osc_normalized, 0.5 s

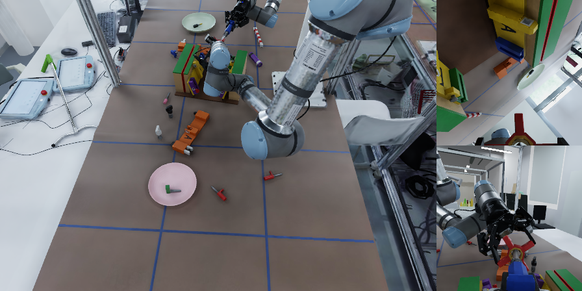R 370 -136 279, 40 90 -15, 92 -40 4, 26. L 423 -23 254, 6 -90 -42, 77 -23 59, 83. Camera 377 1112 1026, 3 -58 -82, -100 -4 0

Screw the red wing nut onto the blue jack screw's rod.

[0.014, 0.026, -0.008, 0.000, 0.000, 0.000, 1.00, 0.000, 0.000, 0.000, 0.000, 0.000, 0.000, 0.00]
